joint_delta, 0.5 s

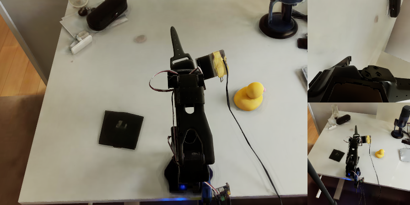R joints -5 -65 44 66 15, 179 15 146, 72 5 -69, 66 25 70, 114. Camera -260 14 659, 56 10 -83, 6 -100 -8

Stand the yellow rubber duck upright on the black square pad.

R620593429546581490
